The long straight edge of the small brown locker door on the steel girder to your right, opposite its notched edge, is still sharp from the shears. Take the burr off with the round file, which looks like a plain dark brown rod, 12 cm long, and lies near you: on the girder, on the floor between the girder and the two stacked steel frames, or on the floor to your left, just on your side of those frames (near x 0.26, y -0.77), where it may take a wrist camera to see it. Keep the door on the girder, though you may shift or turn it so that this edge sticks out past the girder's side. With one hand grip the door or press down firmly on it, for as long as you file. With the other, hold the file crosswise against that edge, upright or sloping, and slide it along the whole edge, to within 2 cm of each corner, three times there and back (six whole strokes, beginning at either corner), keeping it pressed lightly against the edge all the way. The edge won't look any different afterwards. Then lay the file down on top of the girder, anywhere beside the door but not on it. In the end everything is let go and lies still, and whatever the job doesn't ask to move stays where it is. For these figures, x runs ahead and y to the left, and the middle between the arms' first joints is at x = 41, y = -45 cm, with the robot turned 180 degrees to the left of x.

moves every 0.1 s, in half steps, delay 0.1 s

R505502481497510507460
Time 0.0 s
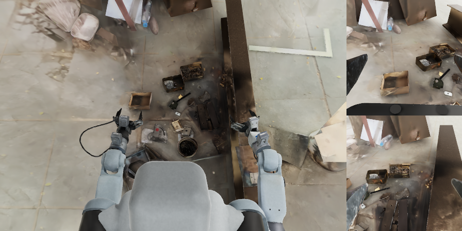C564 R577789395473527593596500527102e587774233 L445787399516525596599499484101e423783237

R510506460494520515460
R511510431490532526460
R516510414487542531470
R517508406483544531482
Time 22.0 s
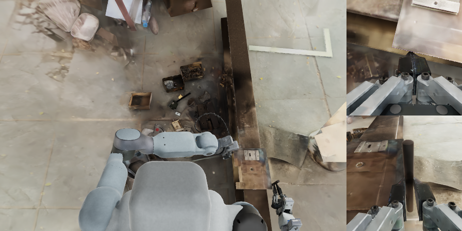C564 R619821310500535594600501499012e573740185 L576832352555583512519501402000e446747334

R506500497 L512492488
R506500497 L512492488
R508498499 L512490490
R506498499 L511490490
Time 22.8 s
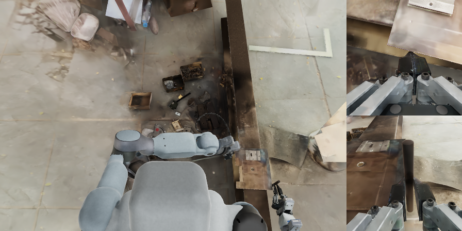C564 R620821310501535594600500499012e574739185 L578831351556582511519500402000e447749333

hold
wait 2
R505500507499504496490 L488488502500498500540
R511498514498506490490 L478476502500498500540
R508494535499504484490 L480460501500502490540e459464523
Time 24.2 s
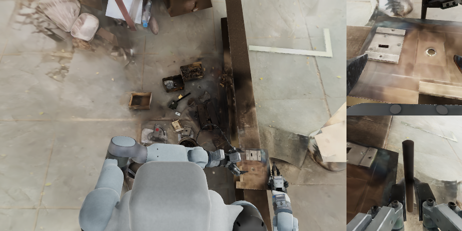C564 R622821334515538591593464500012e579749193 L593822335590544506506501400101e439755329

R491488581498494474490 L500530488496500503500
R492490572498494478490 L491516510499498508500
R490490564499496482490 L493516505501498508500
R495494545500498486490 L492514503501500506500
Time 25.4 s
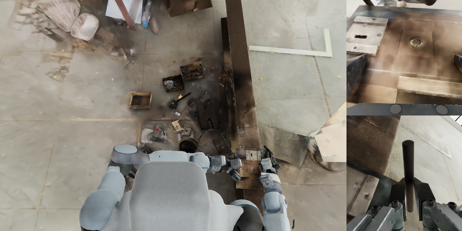C564 R618821354519537591582443506012e584758204 L593829331588548504504500400101e441763322

R492504503 L468552503498498514500
R490506502 L468552503498498514500
R488508502 L468552503500498514500
R490506502 L468552503500498514500
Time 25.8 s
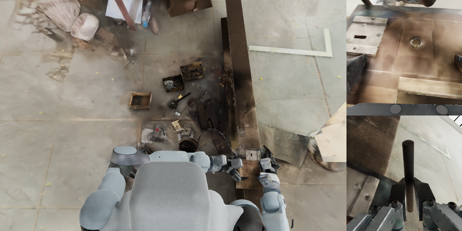C564 R617821354520536591582443505012e583758204 L593829331587549504504500400102e441763321

R490506500 L468552503500498512500
R490506500 L468552503498498512500
R490506500 L468552503498498512500
R490506500 L468552503500498512500
R492506499 L468552503500498512500
R492506499 L468552503498498512500
R492506499 L468552503498498512500
R492506499 L468552503500498512500
R492506499 L468552503500498512500
R490506491 L468552503498498512500
R491504485 L468552503498498512500
R491504469 L468552503500498512500
R493504459 L468550503500498512500
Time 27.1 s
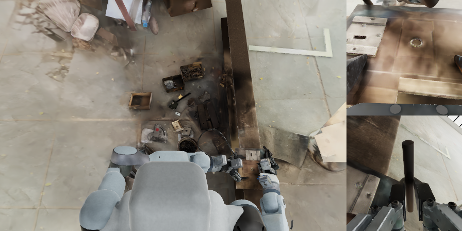C564 R617821352520536591582443505012e582758203 L593829331587549504504500400102e441763321

R495504448 L468552503500498512500
R497502446 L468552503498498512500
R499502443 L468552503498498512500
R499500445 L468552503500498512500
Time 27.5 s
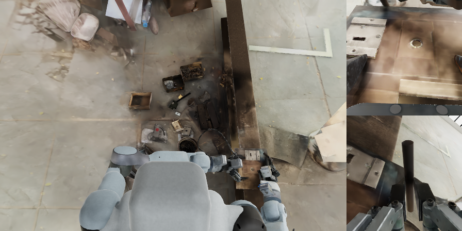C564 R616821343519536591582443505012e580753197 L593829331587549504504500400102e441763321

R499500445 L470550503500498512500
R497500446 L470550503500498512500
R497500444 L468550503500500512500
R497500444 L468550503500500512500
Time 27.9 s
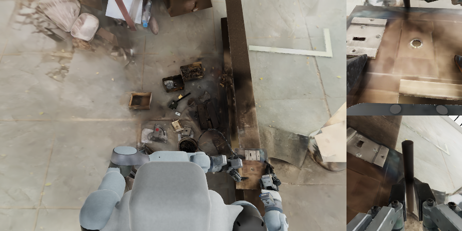C564 R615821333519536591582443505012e577747191 L593829331587549504504500400102e441763321

R497502444 L468550503500498512500
R497502446 L470552503500498512500
R497502444 L470552503500498512500
R493504444e496460478 L468552503500498512500
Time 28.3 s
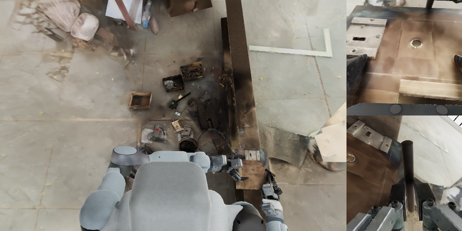C564 R615821323519536591582443505012e574740186 L593829330587549504504500400102e441763321

R491506445e501458480 L468552503500498512500
R491508445 L470552503500498512500
R493510446 L468552503500498512500
R495510448 L468552503500500512500
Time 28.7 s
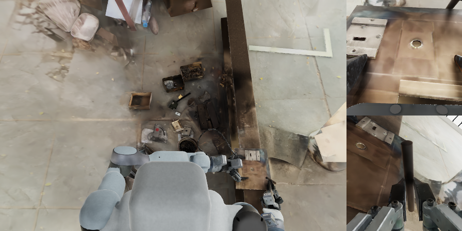C564 R614820313519535592582443504012e573734182 L593829330587549504504500400102e441764321

R497508460 L468552503500500512500
R499508470e515472493 L468552505500498512500
R501504484e520480499 L468552505500498512500
R497504492 L468552505500498512500
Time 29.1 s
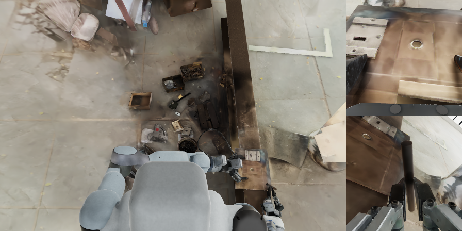C564 R613821307519536591582443505012e573730181 L593829330587549503504500400102e441764321

R497504505 L468552505500498512500
R496504513 L468552505500498512500
R497502529 L468552505500498512500
R495500541 L468552505500498512500
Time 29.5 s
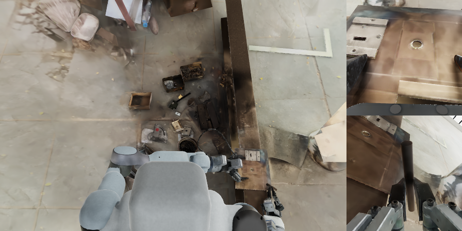C564 R614822307520537591582443505012e574730181 L593829330587549503504500400102e441764321

R497496553 L468552505500498512500
R498494559 L468552505500498512500
R496494561 L468552505500498512500
R494494562 L468552505500498512500
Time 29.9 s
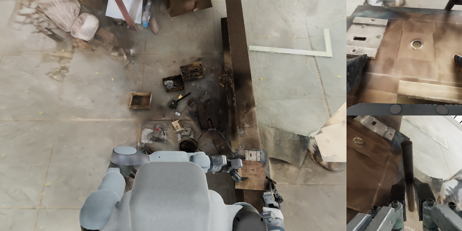C564 R615822316520537591582443505012e577735184 L593829330587549504504500400102e441764321

R492498560 L468552505500498512500
R492498560 L468552505500498512500
R492498560 L468552505500498512500
R494498560 L468552505500498512500
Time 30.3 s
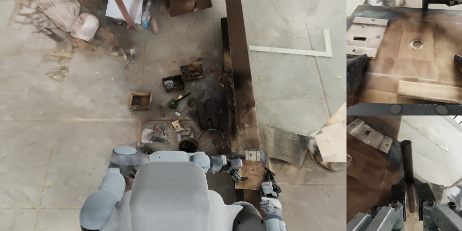C564 R615822327520537591582443505012e580741189 L593829330587549504504500400102e441764321

R494498560 L468552505500498512500
R495498558 L468552505500498512500
R497500557 L468552505500498512500
R499500557 L468552505500498512500
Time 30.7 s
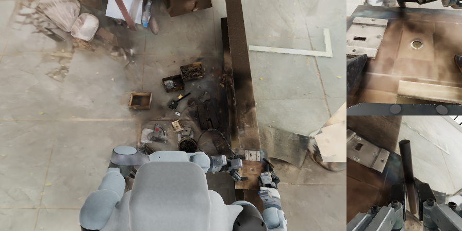C564 R615822338520537591582443505012e583747194 L593829330587549504504500400102e441764321

R497500553 L468552505500498512500
R498500547 L468552505500498512500
R498500537 L468552505500498512500
R497502529 L468552505500498512500
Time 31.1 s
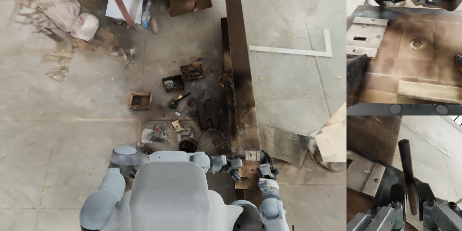C564 R616822348520536591582443505012e586752200 L593829330587549504504500400102e441764321

R494504523 L468552505500498512500
R491506522 L468552505500498512500
R491504518 L470552503498498512500
R492504515 L470552503498498512500
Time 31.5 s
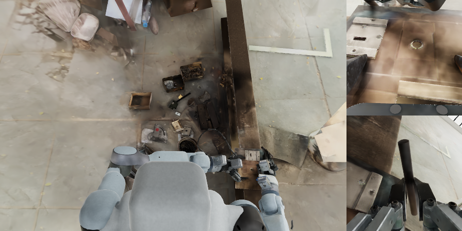C564 R616822352520536591582443504012e586755203 L593829330587549504504500400102e441764321

R492504513 L468552503500498512500
R494504515 L468552503500498512500
R494504513 L470552503500498512500
R493504507 L470552503500498512500
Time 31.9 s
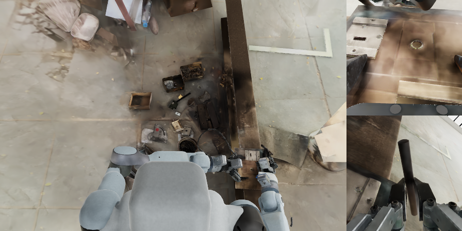C564 R616822355520536591582443505012e587756205 L593829330587549504504500400102e441764321

R494502503 L468552503498498512500
R496502501 L468552503498498512500
R496502501 L470552503500498512500
R496502501 L470552503500498512500
R496502501 L470552503500500512500
R496502501 L468552503500500512500
R496502501 L468552503500498512500
L468552503500498514500
L470552503498498514500
R498502500 L470552503498500512500
L470552503500500512500
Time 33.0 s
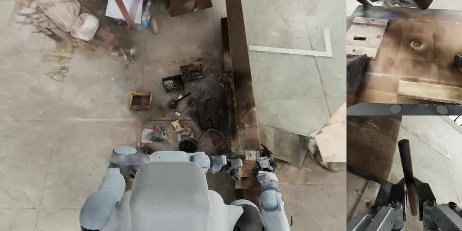C564 R616822355520536591582443505012e587757205 L593829331587549504504500400102e441764321

L470552503500498512500
L470552503500498512500
L470552503500498512500
R497502492 L470552503500498512500
R497502484 L470552503500498512500
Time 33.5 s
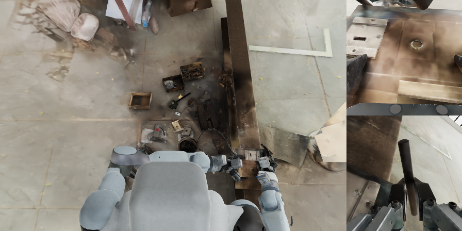C564 R616821355519536591582443505012e587756205 L593829331587549504504500400102e441763321

R497502470 L470552503500498512500
R497504458 L470552503500498512500
R495506448 L470552503500498512500
R495506444 L470552503500498512500
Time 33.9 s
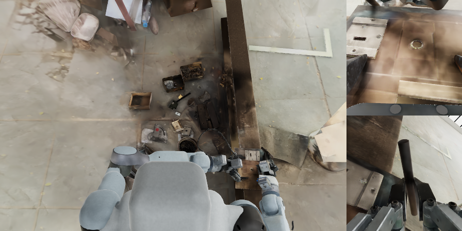C564 R615821350519536591582443505012e586754201 L593829331587549504504500400102e441763321

R496504442 L470552503500498512500
R496504442 L470552503500498512500
R500504441 L470552503500498512500
R499504443 L470552503500498512500
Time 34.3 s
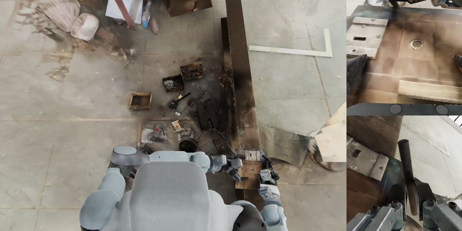C564 R615821339519536591582443505012e583748195 L593829331587549504504500400102e441763321

R501504443 L470552503500498512500
R499502443 L470552503500498512500
R498502441 L470552503500498512500
R499502443 L470552503500498512500
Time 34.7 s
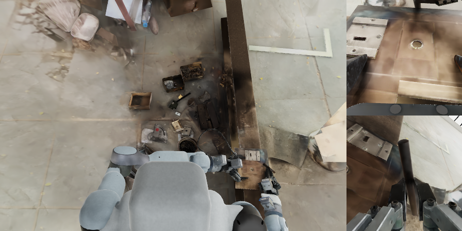C564 R614822329519536591582444505012e581742189 L593829331587549504504500400102e441763321

R497504444 L470552503500498512500
R497506444 L470552503500498512500
R494510442 L470552503500498512500
R496510440 L470552503500498512500
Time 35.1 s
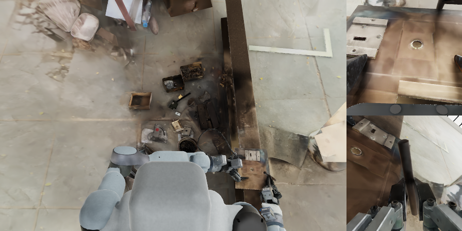C564 R614821319519535592582443505012e577736185 L593829331587549504504500400102e441764321

R499508443 L470552503500498512500
R497510446 L468552503500498512500
R497508460 L468552503500498512500
R499506470 L470552503500498512500
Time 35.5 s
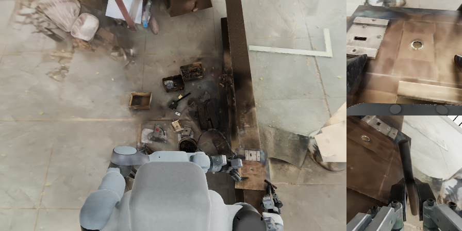C564 R613822309519536591582443505012e575731182 L593829331587549504504500400102e441764321

R497506482 L470552503500498512500
R498506490e508490499 L468552503500498514500
R500504502e515496504 L468552503498498514500
R500506510 L470552503498500512500
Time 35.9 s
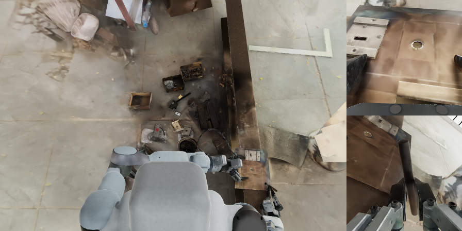C564 R613822307519536591582443505012e575730181 L593829331587549504505500400102e441764321

R498504527 L470552503500500512500
R497502541 L470552503500498512500
R492500552 L470552503500498512500
R491498558 L470552503500498512500
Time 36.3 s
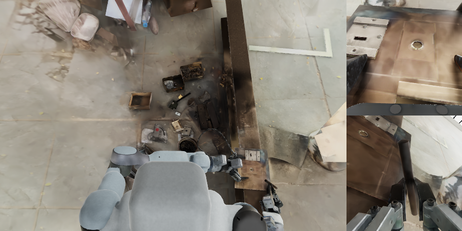C564 R614823312520537591582443505012e577732183 L593829331587549504504500400102e441763321

R494498560 L470552503500498512500
R490498561 L470552503500498512500
R488502559 L470552501500498512500
R484502560 L470552501500498512500
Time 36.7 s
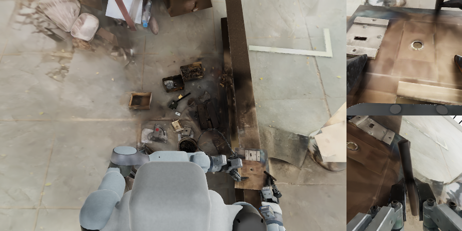C564 R615823324521537591582443504012e580739188 L593829331587549504505500400102e441763321

R486502559 L470552501498500512500
R487502557 L470552501498500512500
R487502557 L470552501500500512500
R493502556 L470552501500498512500
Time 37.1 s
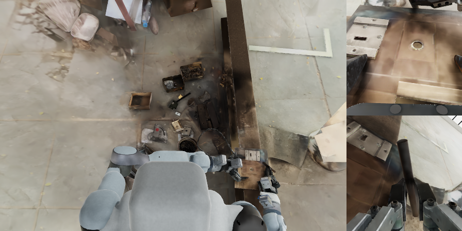C564 R615823333521536591582443504012e582744192 L593829331587549504504500400102e441763321

R499500555 L470552501500498512500
R501500555 L470552501500498512500
R501498553 L470552501498500512500
R498500547 L470552501498500512500
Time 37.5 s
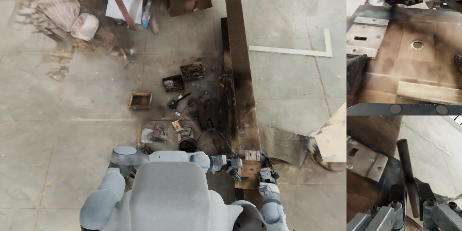C564 R616823344520537591582443505012e586750198 L593829331587549504505500400102e441763321

R496500535 L470552501500498512500
R499500529 L470552501500498512500
R498502525 L470552501500498512500
R497502521 L470552501498500512500
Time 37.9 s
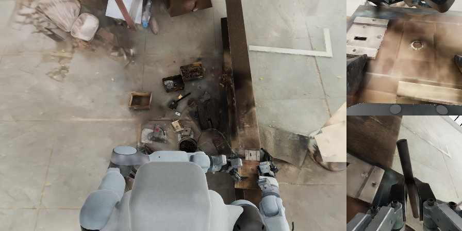C564 R616822351519536591582443505012e587754202 L593829331587549504505500400102e441763321

R497502517 L470552501498500512500
R498502514 L470552501500500512500
R496504515 L470552501500498512500
R496504515 L470552501500498512500
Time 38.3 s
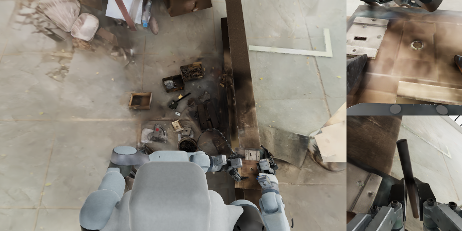C564 R616822353520536591582443505012e588755204 L593829331587549504504500400102e441763321

R494504513 L470552501500498512500
R493504507 L469552499498500512500
R494504503 L469552499498500512500
R494504501 L469552499500500512500
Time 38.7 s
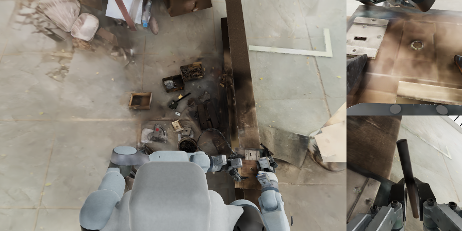C564 R616822355520536591582443505012e588756206 L593829331587549504505500400102e441763321

R494504501 L469552499500498512500
R494504499 L469552499500498512500
R494504499 L469552499498500512500
R496504499 L469552499498500512500
R496504499 L469552499500500512500
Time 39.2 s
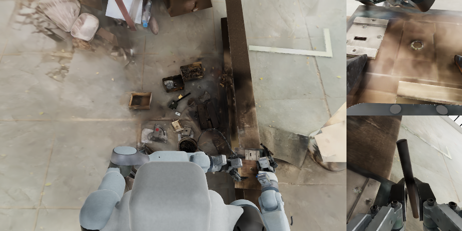C564 R616822356520536591582443505012e588757206 L593829331587549504505500400102e441764321

R496504499 L469552499500500512500
R496504499 L469552499500500512500
R496504499 L469552499498500512500
R496504499 L469552499498500512500
R495504493 L469552499500500512500
R495504485499498504490 L470552501500498512500
R495504468 L470552501500498512500
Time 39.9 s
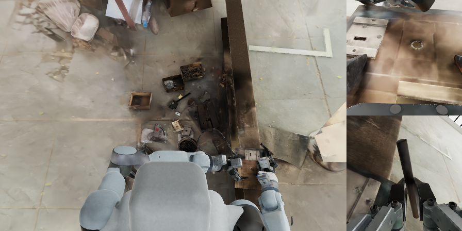C564 R616822355519536591582443505012e588756205 L593829331587549504504500400102e441763321

R495504458499498504490 L469552499500498512500
R495504448 L469552499498500512500
R495506444497500505490 L469552499498500512500
R496504442497502505490 L470552501500500514500
